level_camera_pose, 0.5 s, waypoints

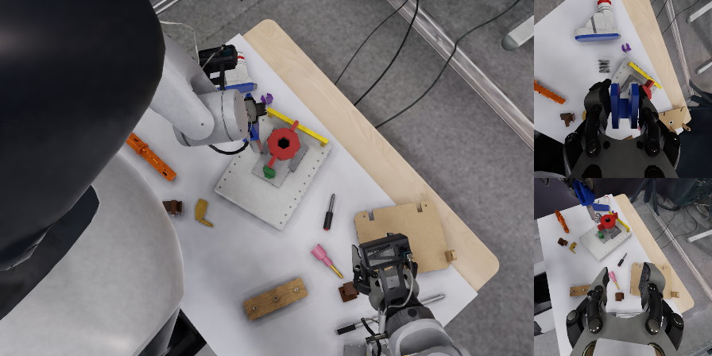R 176 879 121, -22 52 82, 97 0 26, 54. L -39 946 395, 18 89 43, 97 -24 9, 40. Camera 1115, 0 96 26, 100 0 0
R544720280478552582597500526054 L490736349518589543597476509040

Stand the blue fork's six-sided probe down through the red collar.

R544720280478552582596500526054 L511729346535572560588497453000
